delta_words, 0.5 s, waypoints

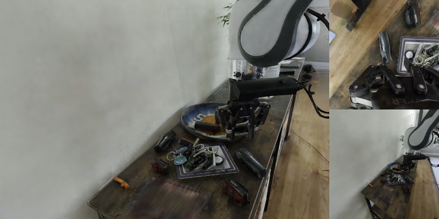R 189 338 512, 0 100 -7, -100 -1 -10, 49. Camera 431, -3 42 90, 100 7 0

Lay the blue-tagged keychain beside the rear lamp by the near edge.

R left 106 up 10 away 32 tipnear 11 cw 37 tipright 6 open 1
